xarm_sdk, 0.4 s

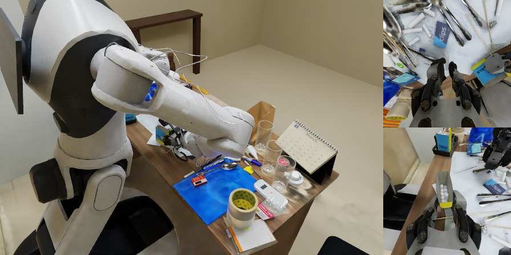R 241 38 57, -16 91 -38, 99 17 0, 28. L 345 135 84, 9 -12 -99, -50 -87 6, 7. Camera -190 -734 784, 48 63 -61, 80 -60 0
right.set_servo_cartesian([241.4, 37.6, 56.6, -179.8, -67.9, 99.7])
right.set_gripper_position(196)
left.set_servo_cartesian([344.8, 135.3, 83.9, 176.7, -8.0, -29.4])
left.set_gripper_position(50)

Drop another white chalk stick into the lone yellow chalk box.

right.set_servo_cartesian([241.6, 37.8, 56.5, -179.7, -67.8, 99.6])
right.set_gripper_position(171)
left.set_servo_cartesian([303.9, 107.0, 124.7, 175.8, -16.2, -45.3])
left.set_gripper_position(0)
